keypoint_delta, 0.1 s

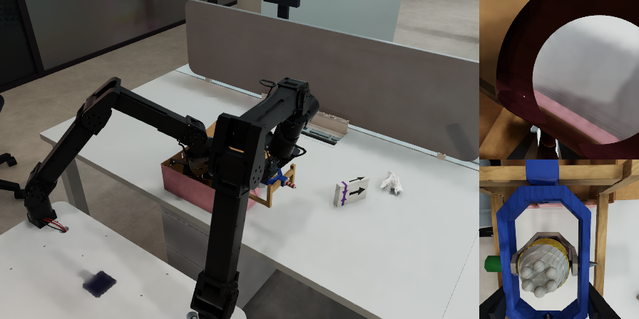R 76 658 875, -24 95 18, 60 0 80, 60. L -121 812 1076, -5 81 59, 98 16 -13, 15. Camera 833, 0 57 82, 100 0 0

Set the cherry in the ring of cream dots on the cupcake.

R500500500507500510493500491 L500491500494499500507501499
